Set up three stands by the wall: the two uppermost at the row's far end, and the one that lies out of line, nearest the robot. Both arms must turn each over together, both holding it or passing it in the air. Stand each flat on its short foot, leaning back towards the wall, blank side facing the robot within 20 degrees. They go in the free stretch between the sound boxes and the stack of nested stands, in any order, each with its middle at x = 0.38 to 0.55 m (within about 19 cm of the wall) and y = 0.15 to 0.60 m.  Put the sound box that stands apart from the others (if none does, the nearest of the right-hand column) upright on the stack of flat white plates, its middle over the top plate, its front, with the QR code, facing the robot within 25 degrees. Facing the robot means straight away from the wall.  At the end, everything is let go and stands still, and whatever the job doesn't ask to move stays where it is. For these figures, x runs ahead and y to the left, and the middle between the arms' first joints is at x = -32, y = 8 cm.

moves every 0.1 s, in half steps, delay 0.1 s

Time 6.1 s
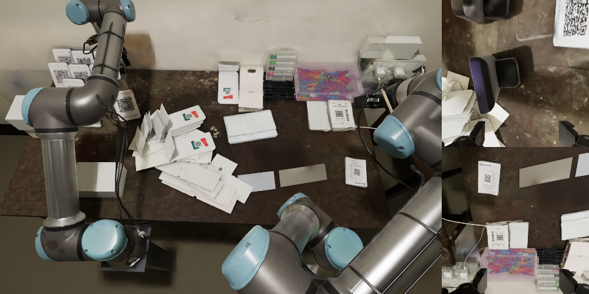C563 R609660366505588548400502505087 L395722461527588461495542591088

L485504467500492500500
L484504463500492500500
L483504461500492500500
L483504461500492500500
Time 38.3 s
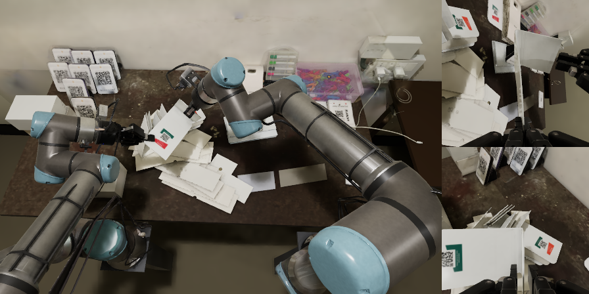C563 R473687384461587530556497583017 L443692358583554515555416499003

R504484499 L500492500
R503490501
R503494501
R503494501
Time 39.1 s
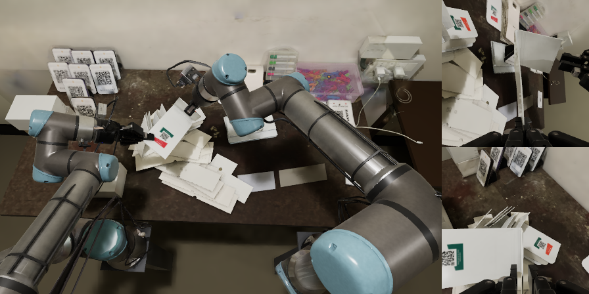C563 R474684384461587530556497583017 L443691358583554515555416499003

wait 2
L499498504497498499497
L502492518491496499497
L507480540482492497497
L511468566472488497497
L517458596459482497497
L524452625448478496497
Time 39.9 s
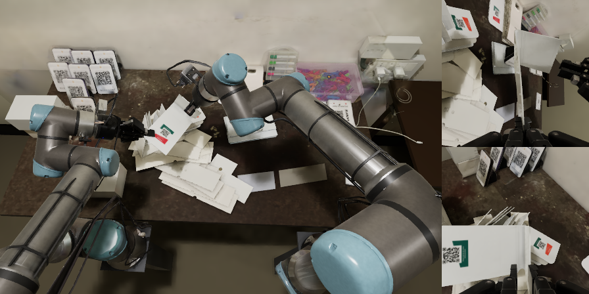C563 R474684384461587530556497583017 L444689362583554514554416505003

L531450652437472495497
L538452677427468495497
L543460701418464495497
L550472720413460497497
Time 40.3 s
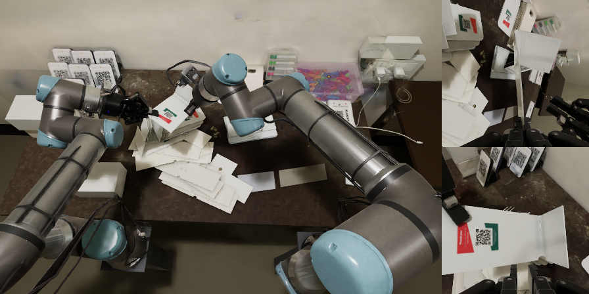C563 R474684384461587530556497582017 L447683379583555509550420531003

L555490735407458499497
L558510744403456500497
L561530747399454502497
L563552747400454504497
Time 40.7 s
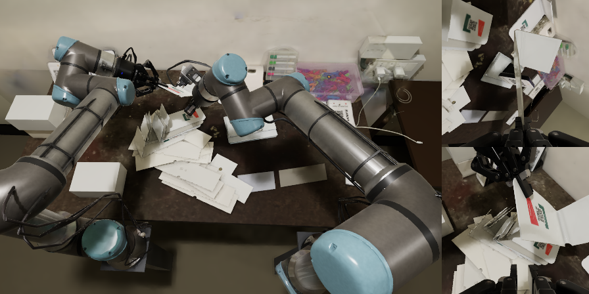C563 R474685384461587530556497582017 L454681410582557501540442571003

L563574740399454506497
L563594728401454507497
L562610713404456509497
L558620694410458509497
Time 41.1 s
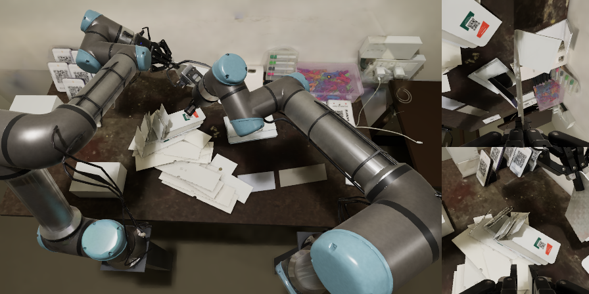C563 R474685384461587530556497582017 L461688436581558494526473592003

L555626671415460511497
L550626650423464511497
L543622625432468510497
L536610602442472509497
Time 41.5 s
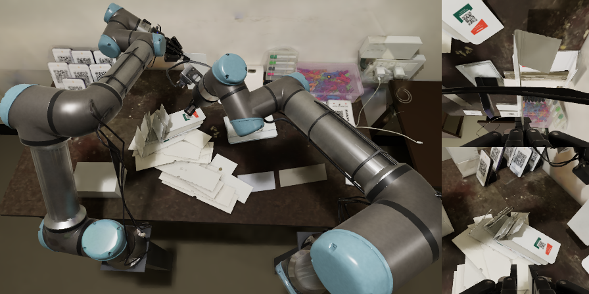C563 R474685384461587530556497582017 L468704459581557486509512599003

L528592579453478509497
L520570554466484507497
L513546534478490505497
L508528518488494502497
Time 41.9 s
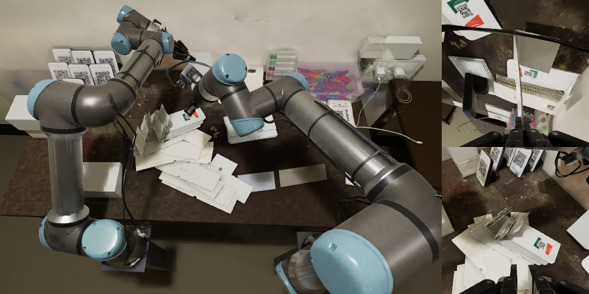C563 R474685384461587530556497582017 L471713468580557483500529596003

L503516509494496502497
L502510506
L501506502
L501504502
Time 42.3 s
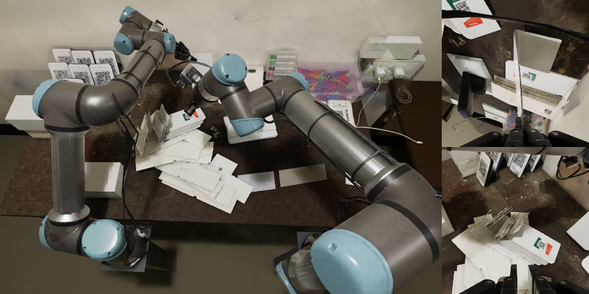C563 R474685384461587530556497582017 L472715469580557482498532595003

L500504500
hold
hold
hold
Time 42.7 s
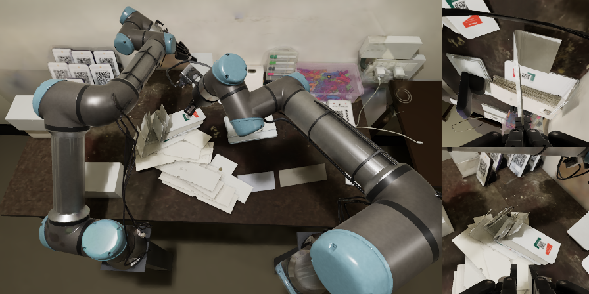C563 R474685384461587530556497582017 L472715470580557483497532595003

hold
R500500500507486496500 L499512498497502499497
R500500500512472492500 L499520498
R500500500518458485500 L498526501
R500500500522450484500 L498528501497504499497
R501500502525446481500 L499526503
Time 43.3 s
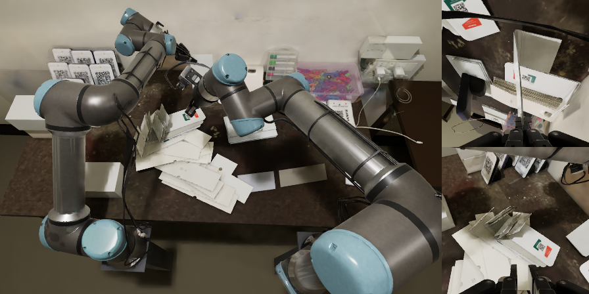C563 R474685384461587530546491588017 L472718469580557481498533594003

R501500502525444481500 L499522503
R501500502527442480500 L497516505
R501500502527442480500 L497512503
R501500502527442480500 L497506503
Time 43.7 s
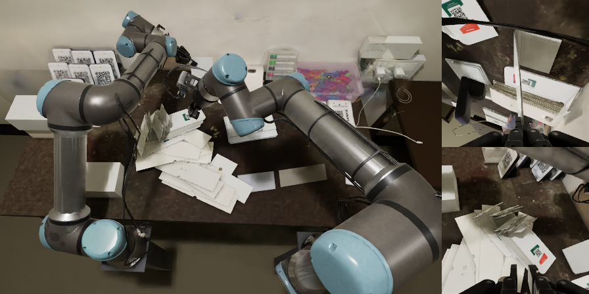C563 R474685384460587530523478595017 L472721469580557480500534594003

R501500502527442480500 L497502503
R501500502527442479500 L497500503502500499538
R501500502527442479500 L497500503502500499538
R501500502525442479500 L499498503502500499538
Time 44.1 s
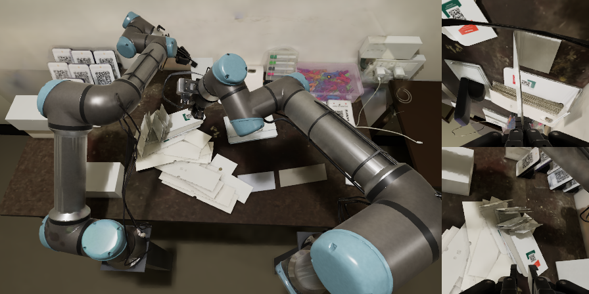C563 R474685384460587530501468595017 L472722469580557480500534594003

R500500500525442481500 L499498503500500500538
R500500500525442481500 L492492503500500500527
R500500500527442480500 L488484502500500500511
R501500502527442480500 L482476504
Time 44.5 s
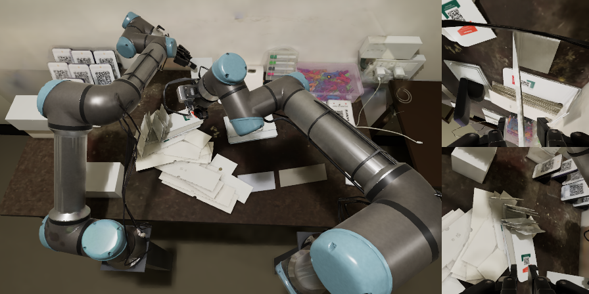C563 R474685384460587529472458586017 L471722469580557480500533594041

R501500502527444480500 L480472504
R501500502520456485500 L485474505
R498498501518458485500 L485470505
R498498501518460485500 L487470504
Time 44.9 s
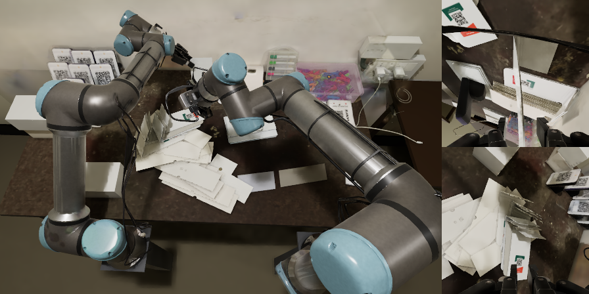C563 R474685384460587530451453573017 L469720470580557480500534594041

R496496501517464488500 L489472504
R491490503518458485500 L489468504
R485484505520454485500 L489464504
R481480506523450482500 L489460504
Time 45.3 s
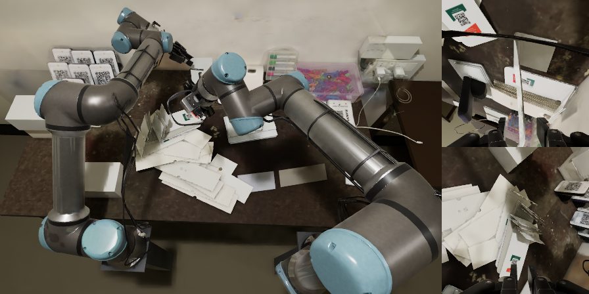C563 R473684385460587530438451561017 L467717470580557480500534594041

R477476508525446481500 L489458504
R475474508525444481500 L488456502
R473474509527442480500 L488456502
R479480507520456485500 L490464501
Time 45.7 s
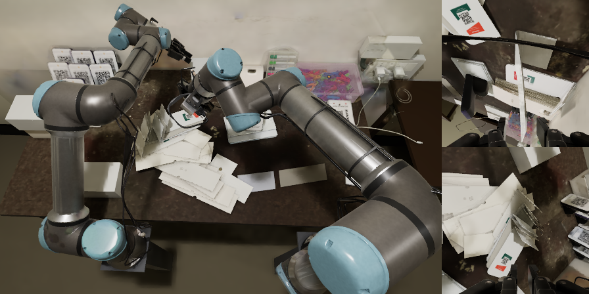C563 R471681385460587530422451540017 L466713471580557480500534594041

R487486504513470489500 L494472502
R492492503508482493500 L496480501
R496496501503492497500 L498486501
L500488500
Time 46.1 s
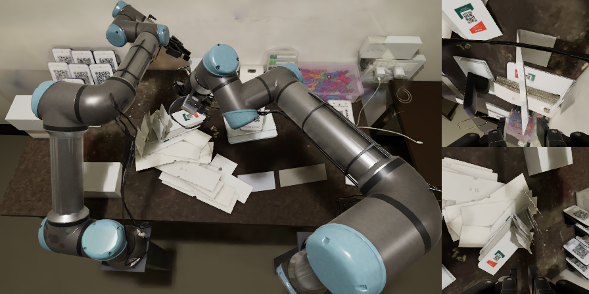C563 R469679386461587530416453527017 L465711471580557480500534594041

L500490500
L500492500
L500494500
hold
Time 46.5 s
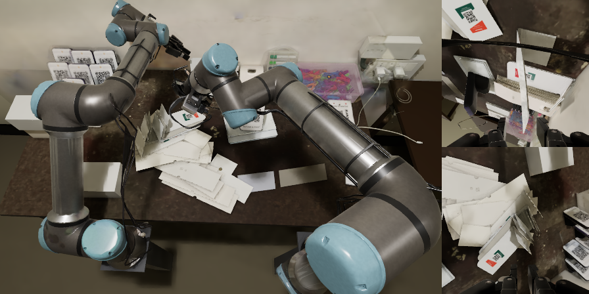C563 R469679386461587530416453526017 L465710471580557480500533594041

hold
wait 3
L499498496502500499500
L492484488513504500500
L481464475525510500500
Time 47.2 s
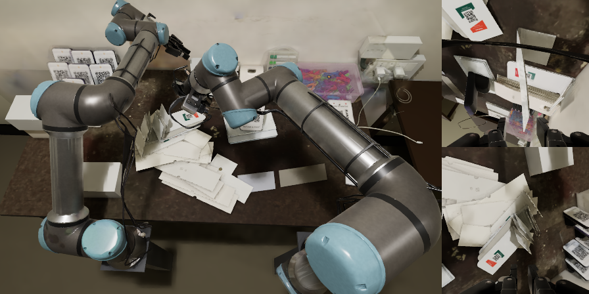C563 R469679386461587530416453526017 L465709471580557481500533595041

L465446453542518501500
L450426432559526501500
L436408409577532504500
L424398386590538506500
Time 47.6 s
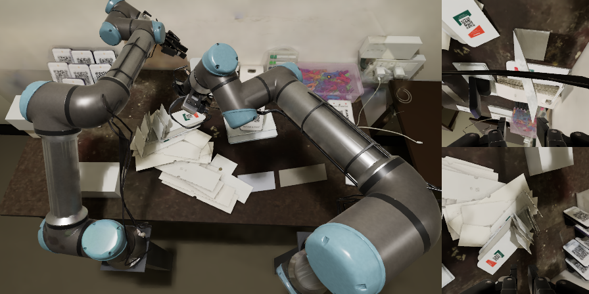C563 R469679386461587530416453526017 L461701465578560486508513599041

L414394366600544509500
L407396346607548513500
L402406330611550518500
L400418318613552522500
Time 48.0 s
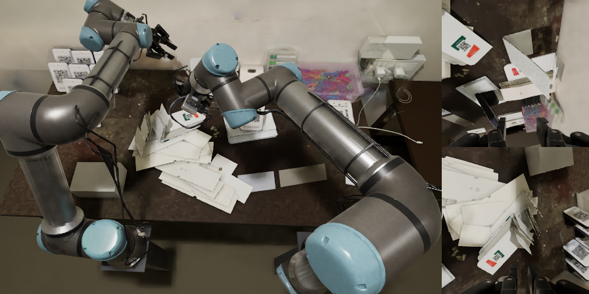C563 R469679386461587530416453526017 L451687450575567499526472593041

L402436311611552524500
L406452312606550528500
L412470318601546530500
L421486332590542529500
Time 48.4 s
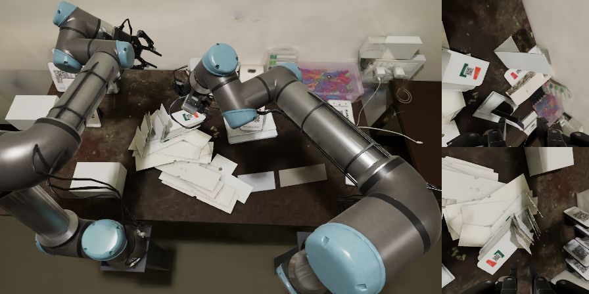C563 R469679386461587530416453526017 L440679430570570514545442568041

L430498353576536527500
L443506378563528524500
L458510411544520519500
L472510442528514514500
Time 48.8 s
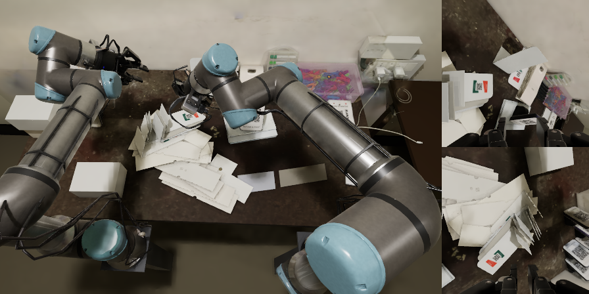C563 R469679386461587530416453526017 L431677411565570529562429534041

L484510465515508508500
L492510482508504504500
L496508489
L498508494
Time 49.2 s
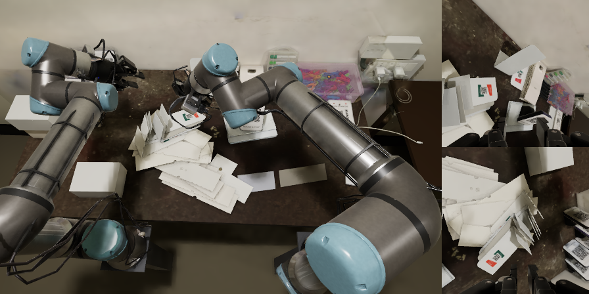C563 R469679386461587530416453526017 L430677407564570532565429528041

L499508496
L499508496
L499506498
L500504500
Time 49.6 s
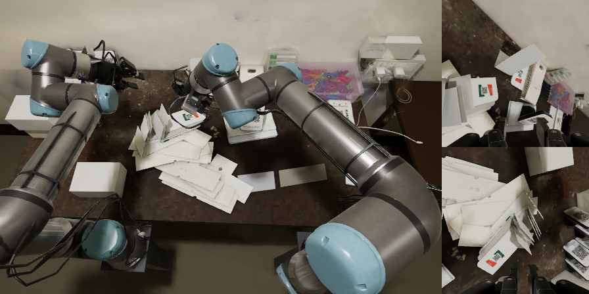C563 R469679386461587530416453526017 L429678407563570532565429527041

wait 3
R496504506499496498500
R485512520497490497500
R466528539493478492500
R447552562487466487500
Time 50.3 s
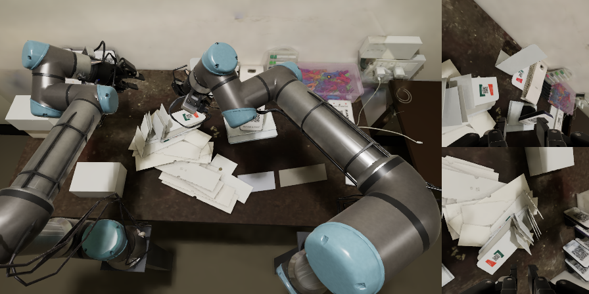C563 R468680387461588528415454525017 L429678407563571532565429527041

R429576585482452485500
R414600602476442485500
R405626614472432486500
R402648617470428491500
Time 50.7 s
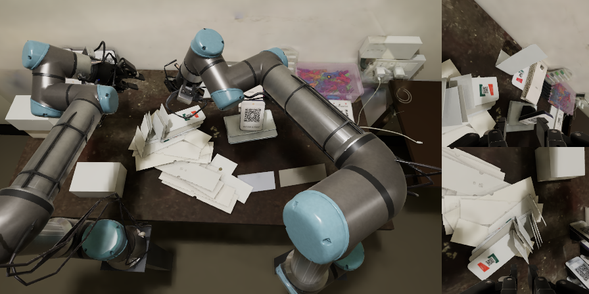C563 R459689397462592513409461510017 L429678407563571531565429528041

R404668612467424496500
R410680604466424501500
R421686592468428504500
R432682575469434508500
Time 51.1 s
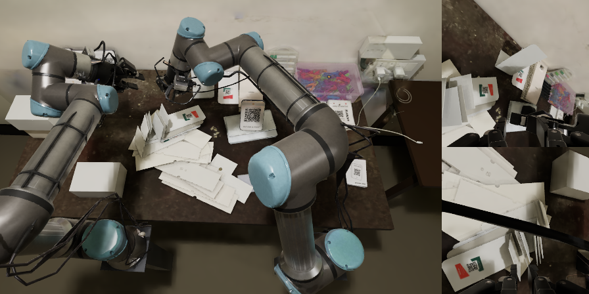C563 R447708411464593489408462486017 L429678407563571532565429527041

R446668560472444511500
R459644543477454512500
R472610530482468510500
R483574518487480506500
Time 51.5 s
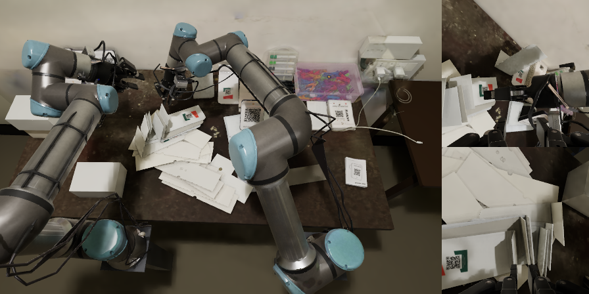C563 R441727417464589471415456470017 L429678407563571532565429527041

R490544509493488504500
R496526506496494501500
R499514503
R501510502
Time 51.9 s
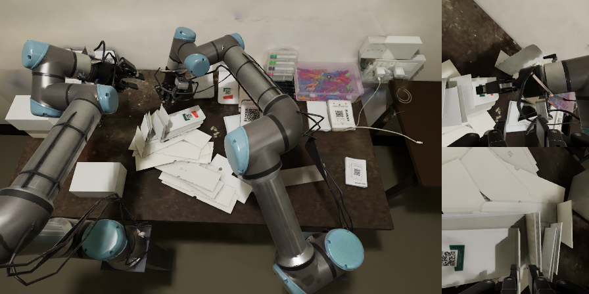C563 R440731419465587467417454467017 L429678407563571532565429527041

R501506502
R500506500
hold
hold
